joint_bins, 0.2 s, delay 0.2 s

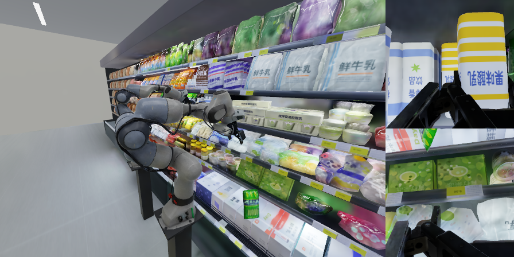R joints -3 -62 -7 -159 -5 126 -5, 351 -428 671, 47 -2 -88, 3 100 -1, 88. L joints -22 -38 8 -141 59 156 -61, 523 261 825, 89 6 -45, -7 100 0, 46. Camera -353 -946 993, 56 78 -27, 81 -58 0

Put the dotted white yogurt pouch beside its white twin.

128 128 128 128 128 128 128 255 128 128 128 128 129 128 127 254
